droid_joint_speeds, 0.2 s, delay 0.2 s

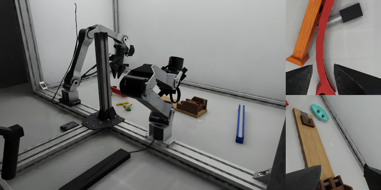R joints 12 37 11 7 -18 -54, 255 -185 187, 81 49 -32, 55 -45 71, 55. L joints -4 116 92 -77 -4 -89, 337 283 111, -19 7 -98, 98 -9 -20, 30. Camera -594 -693 500, 72 59 -36, 63 -78 0

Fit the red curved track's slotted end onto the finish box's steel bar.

[0.00, 0.00, 0.00, 0.00, 0.00, 0.00, 0.38, 0.02, 0.02, -0.31, 0.35, 0.01, 0.01, 0.67]
